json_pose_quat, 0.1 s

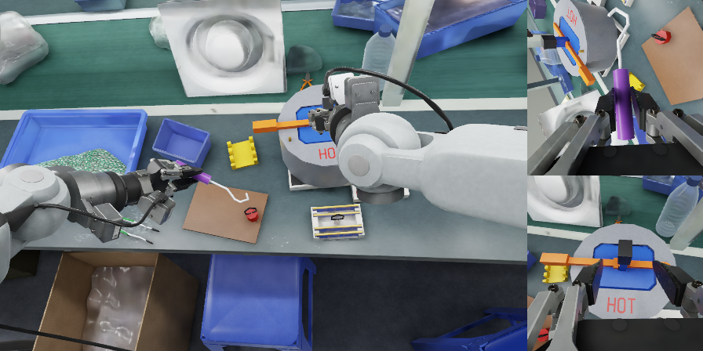R 584 8 248, 70 13 -70, 18 -98 0, 60. L 450 273 220, 53 -48 -70, -54 45 -71, 18. Camera 141 34 850, 44 15 -89, 8 -99 -12
{"right": {"position": [0.584, 0.008, 0.248], "rotation": [0.033, -0.919, -0.086, -0.384], "gripper": 0.060}, "left": {"position": [0.450, 0.273, 0.220], "rotation": [0.153, -0.385, 0.838, -0.355], "gripper": 0.018}}

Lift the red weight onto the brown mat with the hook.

{"right": {"position": [0.588, 0.009, 0.247], "rotation": [0.027, -0.919, -0.074, -0.386]}, "left": {"position": [0.449, 0.282, 0.219], "rotation": [0.120, -0.457, 0.811, -0.345], "gripper": 0.000}}
